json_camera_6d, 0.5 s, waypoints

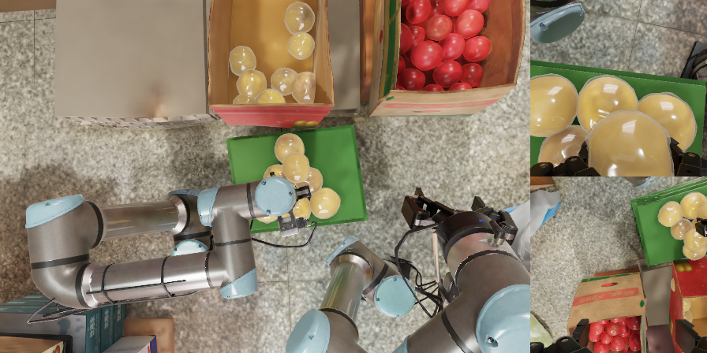R 294 34 667, 16 -39 91, -98 -15 11, 87. L 49 58 1084, 9 7 99, -96 25 7, 74. Camera 1205, -9 -7 -99
{"right": {"position": [0.294, 0.034, 0.667], "rotation": [-0.098, 0.909, 0.406, -0.982, -0.154, 0.107], "gripper": 0.087}, "left": {"position": [0.049, 0.058, 1.084], "rotation": [0.247, 0.965, -0.088, -0.965, 0.254, 0.073], "gripper": 0.074}}

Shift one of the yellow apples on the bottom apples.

{"right": {"position": [0.294, 0.034, 0.667], "rotation": [-0.098, 0.909, 0.406, -0.982, -0.154, 0.107], "gripper": 0.088}, "left": {"position": [0.047, 0.059, 1.074], "rotation": [0.245, 0.966, -0.089, -0.966, 0.251, 0.062], "gripper": 0.085}}
